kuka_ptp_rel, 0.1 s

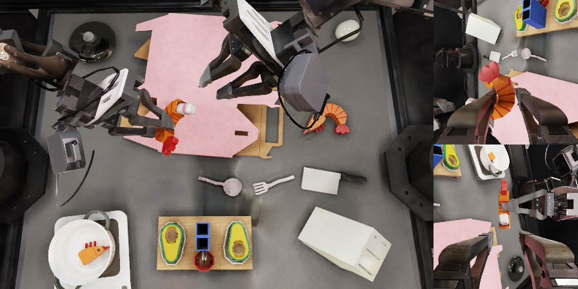R joints -23 -5 12 45 50 -128, 78 -1 289, -29 75 -60, 21 66 72, 30. L joints 19 -19 35 -38 43 136, 39 82 228, -22 -70 -68, -3 70 -71, 25. Camera -107 -8 698, 24 1 -97, -1 -100 -1

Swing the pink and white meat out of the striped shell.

R: PTP_REL {A1 0.22, A2 0.51, A3 -0.21, A4 0.19, A5 -0.24, A6 -0.41}
R: GRIP(30.8)
L: PTP_REL {A1 0.02, A2 0.00, A3 0.03, A4 -0.03, A5 -0.02, A6 0.05}
L: GRIP(0.0)
